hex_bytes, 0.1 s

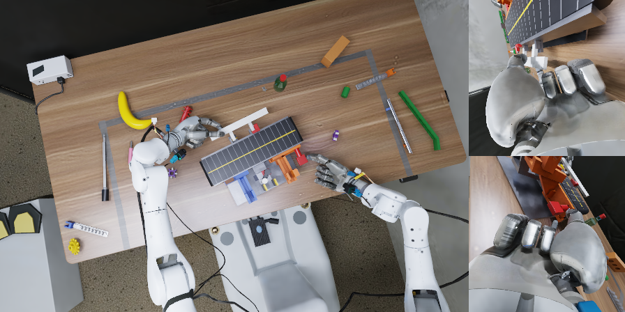R 259 1063 111, -94 -6 33, 8 -100 4, 29, tips -62 -145 230, -60 -182 229, -28 -145 132, -7 -147 129, 13 -153 122. L -37 1030 191, 92 29 -26, -11 84 54, 23, tips -66 150 217, -66 182 218, -33 152 123, -12 154 120, 8 159 113. Camera 1133, 0 99 11, 100 0 0

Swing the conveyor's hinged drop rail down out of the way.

800800800800800800AB28008008008008008008008008008008008008008008007DD7FA7A5800800800BAE800800800800800800800800800800800800800800800
